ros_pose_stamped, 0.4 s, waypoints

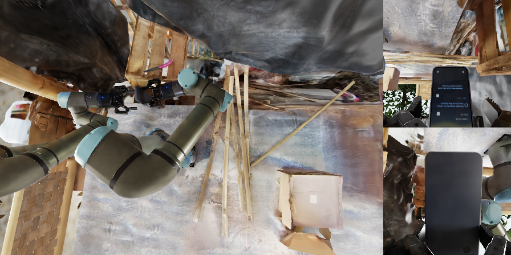R 290 -2 278, -19 96 -20, -98 -19 0, 76. L 283 44 243, 18 -92 -34, 98 19 0, 87. Camera 36 -287 984, 15 4 -99, 6 -100 -3
right_pose: {position: {x: 0.2905, y: -0.0016, z: 0.2779}, orientation: {x: -0.599, y: 0.493, z: 0.487, w: 0.401}}
right_gripper: {position: 0.0760}
left_pose: {position: {x: 0.2825, y: 0.0437, z: 0.2432}, orientation: {x: 0.519, y: 0.634, z: -0.365, w: 0.442}}
left_gripper: {position: 0.0873}

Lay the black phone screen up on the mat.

right_pose: {position: {x: 0.2905, y: -0.0017, z: 0.2779}, orientation: {x: -0.599, y: 0.493, z: 0.487, w: 0.401}}
right_gripper: {position: 0.0353}
left_pose: {position: {x: 0.2922, y: -0.0094, z: 0.2231}, orientation: {x: 0.519, y: 0.634, z: -0.367, w: 0.441}}
